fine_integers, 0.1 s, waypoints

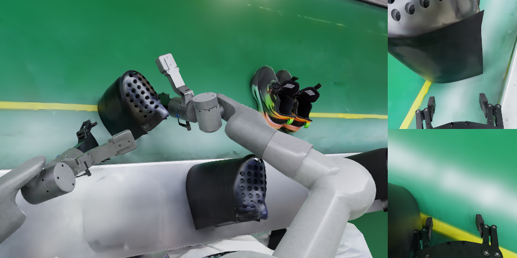R 530 -227 0, 45 21 -87, 43 -90 1, 70. L 406 -66 39, 51 -61 -61, -85 -46 -25, 70. Camera 157 203 926, 26 -51 -82, -16 -86 49
53004,-22743,23,-28686,-6449,-7568,6960,40639,-6593,3884,21657,-14779,12427,7040

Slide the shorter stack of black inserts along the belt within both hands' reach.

52792,-22189,22,-28655,-6521,-7461,7036,40796,-6275,3663,21844,-14613,12368,7040
